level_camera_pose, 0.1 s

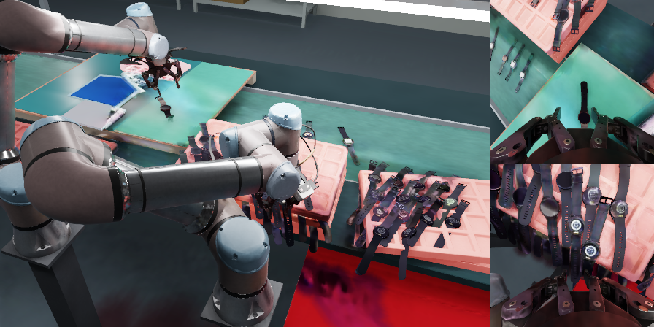R 91 808 837, -1 100 0, 99 1 15, 40. L -285 750 1434, 21 97 6, -91 22 -36, 68. Camera 940, 0 61 79, 100 0 0
R523702459499600500599501515040 L429687608521597506409522464068

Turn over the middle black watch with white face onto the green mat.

R522706459499600499599501514036 L443675586556581516423558472068
